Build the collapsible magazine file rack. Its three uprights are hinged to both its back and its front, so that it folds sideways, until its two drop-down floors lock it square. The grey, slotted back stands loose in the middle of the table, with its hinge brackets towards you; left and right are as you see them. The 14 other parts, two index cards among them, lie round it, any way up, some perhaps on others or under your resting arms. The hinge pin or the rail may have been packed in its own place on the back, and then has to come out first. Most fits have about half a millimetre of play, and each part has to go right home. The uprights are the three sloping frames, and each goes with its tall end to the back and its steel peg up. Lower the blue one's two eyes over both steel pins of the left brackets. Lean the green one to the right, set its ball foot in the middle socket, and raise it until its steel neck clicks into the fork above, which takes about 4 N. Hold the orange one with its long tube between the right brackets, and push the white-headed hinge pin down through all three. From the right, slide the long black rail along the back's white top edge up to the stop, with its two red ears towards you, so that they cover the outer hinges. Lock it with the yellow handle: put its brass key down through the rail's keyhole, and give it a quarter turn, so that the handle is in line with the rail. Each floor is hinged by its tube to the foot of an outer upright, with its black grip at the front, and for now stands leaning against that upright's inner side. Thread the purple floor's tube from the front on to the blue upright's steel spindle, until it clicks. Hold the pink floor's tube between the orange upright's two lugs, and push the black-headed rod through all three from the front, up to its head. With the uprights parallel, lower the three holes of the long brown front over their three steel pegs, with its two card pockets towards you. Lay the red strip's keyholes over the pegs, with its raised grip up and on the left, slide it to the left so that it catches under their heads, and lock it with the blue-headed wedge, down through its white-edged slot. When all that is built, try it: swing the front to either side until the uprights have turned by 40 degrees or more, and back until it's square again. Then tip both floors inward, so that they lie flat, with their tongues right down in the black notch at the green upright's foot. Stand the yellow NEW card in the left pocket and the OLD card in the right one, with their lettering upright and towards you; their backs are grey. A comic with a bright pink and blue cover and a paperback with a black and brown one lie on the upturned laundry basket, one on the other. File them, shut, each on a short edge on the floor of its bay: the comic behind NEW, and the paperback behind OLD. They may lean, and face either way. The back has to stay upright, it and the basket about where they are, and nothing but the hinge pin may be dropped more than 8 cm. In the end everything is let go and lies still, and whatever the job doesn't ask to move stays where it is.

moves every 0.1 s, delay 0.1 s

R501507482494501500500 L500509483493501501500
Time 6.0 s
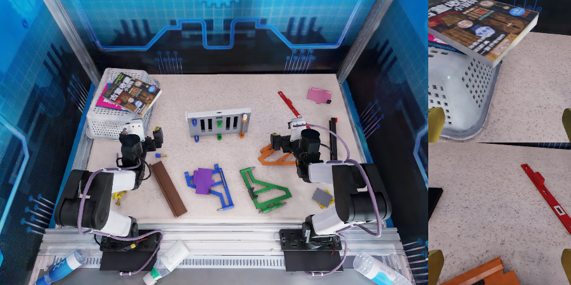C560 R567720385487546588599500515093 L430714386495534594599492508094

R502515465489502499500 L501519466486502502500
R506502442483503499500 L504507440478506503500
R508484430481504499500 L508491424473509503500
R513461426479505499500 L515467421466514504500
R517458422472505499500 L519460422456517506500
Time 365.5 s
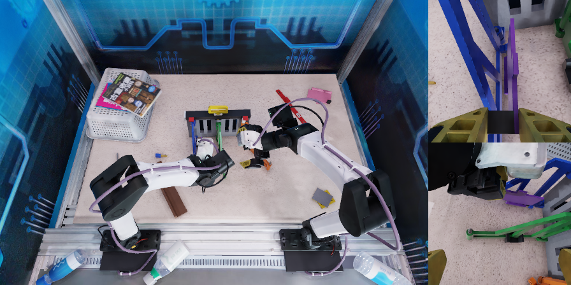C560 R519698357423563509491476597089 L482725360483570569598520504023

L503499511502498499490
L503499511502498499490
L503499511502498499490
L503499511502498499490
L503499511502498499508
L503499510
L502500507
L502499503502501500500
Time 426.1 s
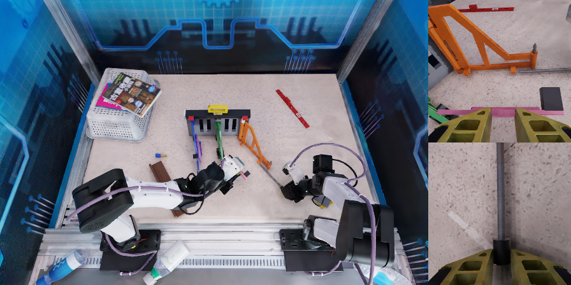C560 R562738335452584524577527558012 L514714345563547562564512424018

R501499504
R501499503
R501499503
R501499503
R501499503
R501499503
R501499503
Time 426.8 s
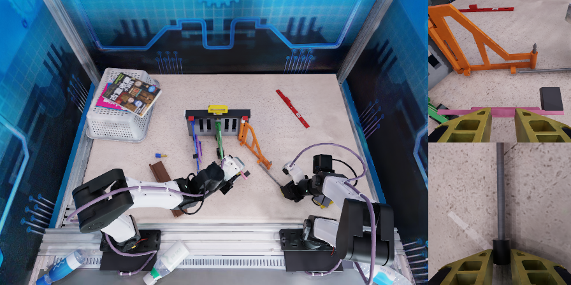C560 R562739335451584524577528558012 L514714345563547562564512424018

R501499503
R501498504
R501498504
R501498504
R501498504
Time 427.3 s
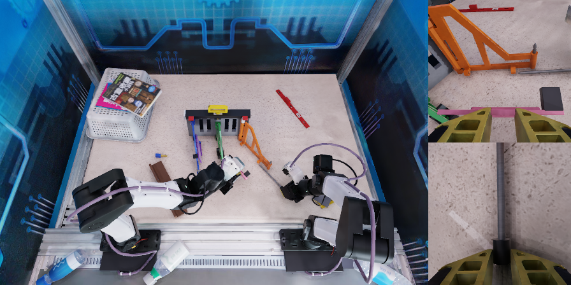C560 R562739335451584524576528559012 L514714345563547562564512424018

R501497504
R501497504
R501497504
R501497503
R501497503
R500498503
R500498502
R500498502
R500498502
R500498502
R500498502
R500498502
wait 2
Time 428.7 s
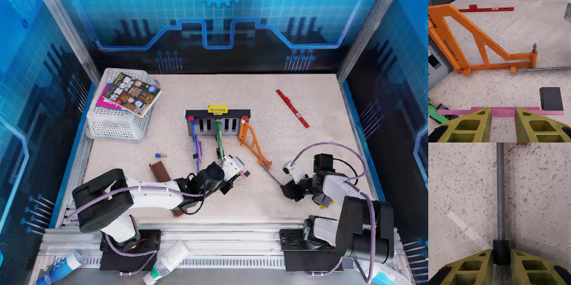C560 R562738336451584525576527559012 L514714345563547562564512424018

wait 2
R499500501
R498500503500501500490
R498500504
R498501504
R497501504
R497501504
R497501504
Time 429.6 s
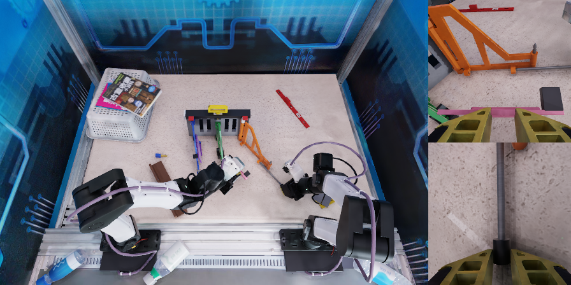C560 R562738337451584525577527558012 L514714345563547562564512424018

R498501504
R497501504
R498501505
R498501504
R500501504
